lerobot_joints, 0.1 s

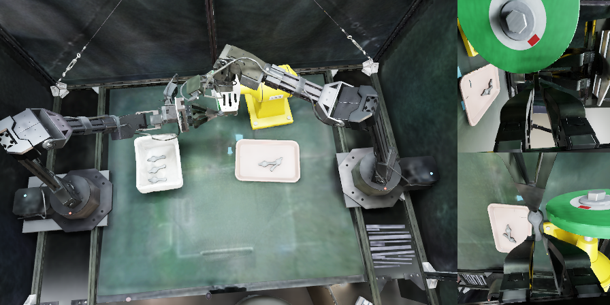R joints -28 28 -36 7 99 -26, 205 -34 191, -13 -2 -99, 99 -1 -13, 12. L joints 37 10 41 -139 56 63, 199 19 184, 8 -100 -5, 7 -5 100, 8. Camera -221 -6 1044, 32 -1 -95, -7 -100 -1
{"right_j1.pos": -27.9, "right_j2.pos": 27.5, "right_j3.pos": -36.1, "right_j4.pos": 7.1, "right_j5.pos": 99.4, "right_j6.pos": -26.4, "right_grip.pos": 19, "left_j1.pos": 36.8, "left_j2.pos": 10.4, "left_j3.pos": 41.1, "left_j4.pos": -138.8, "left_j5.pos": 55.6, "left_j6.pos": 62.8, "left_grip.pos": 13}

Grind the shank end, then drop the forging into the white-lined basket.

{"right_j1.pos": -28.8, "right_j2.pos": 27.1, "right_j3.pos": -35.0, "right_j4.pos": 7.8, "right_j5.pos": 97.6, "right_j6.pos": -27.6, "right_grip.pos": 0, "left_j1.pos": 37.5, "left_j2.pos": 9.8, "left_j3.pos": 40.2, "left_j4.pos": -136.8, "left_j5.pos": 53.4, "left_j6.pos": 61.4, "left_grip.pos": 0}
